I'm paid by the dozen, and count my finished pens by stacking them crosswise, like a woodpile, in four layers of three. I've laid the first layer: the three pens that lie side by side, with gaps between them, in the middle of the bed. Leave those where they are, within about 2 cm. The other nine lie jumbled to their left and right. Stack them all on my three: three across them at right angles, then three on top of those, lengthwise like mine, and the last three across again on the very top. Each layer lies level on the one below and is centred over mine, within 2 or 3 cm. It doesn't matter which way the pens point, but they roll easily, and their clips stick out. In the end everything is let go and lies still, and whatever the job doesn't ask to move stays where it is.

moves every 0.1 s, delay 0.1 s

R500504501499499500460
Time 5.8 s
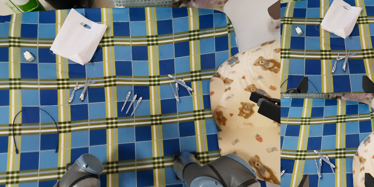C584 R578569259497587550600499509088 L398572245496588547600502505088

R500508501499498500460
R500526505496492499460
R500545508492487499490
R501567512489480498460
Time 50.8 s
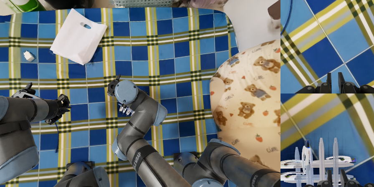C584 R488671262499600501546500589017 L415644247500600500546500589015

R504444498
R513425494500500500535
R522413489499500499535
R525425488499500499535
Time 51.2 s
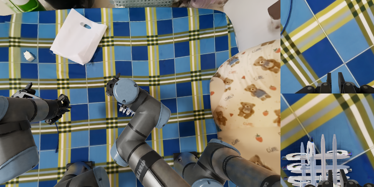C584 R490661261499600501546500589016 L415644247500600500546500589015

R525439488499500499534
R518459492499500499519
R511475495500500500505
R506486498
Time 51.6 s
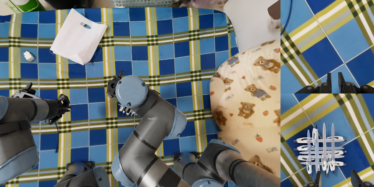C584 R495646259500600500546500589051 L415644247500600500546500589015

R503492499
R502495500
R501497500
R501498500
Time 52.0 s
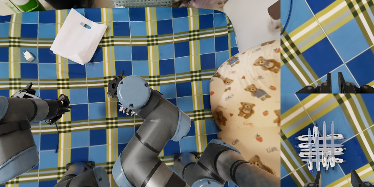C584 R496643258500600500546500589051 L415644247500600500546500589015

hold
hold
hold
hold
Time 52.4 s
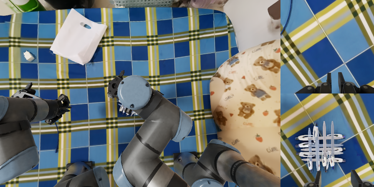C584 R496643258500600500546500589051 L415644247500600500546500589015

hold
hold
hold
hold
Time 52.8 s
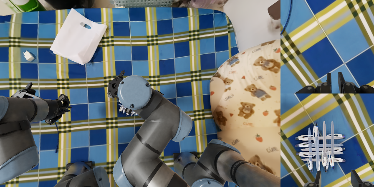C584 R496643258500600500546500589051 L415644247500600500546500589015

hold
hold
hold
hold
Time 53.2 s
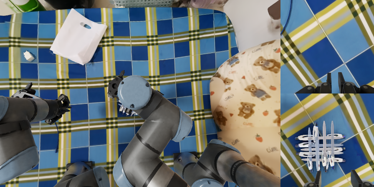C584 R496643258500600500546500589051 L415644247500600500546500589015

hold
hold
hold
hold
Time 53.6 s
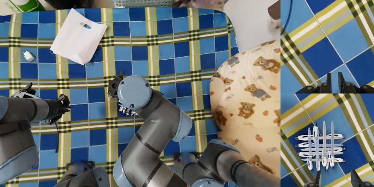C584 R496643258500600500546500589051 L415644247500600500546500589015

done
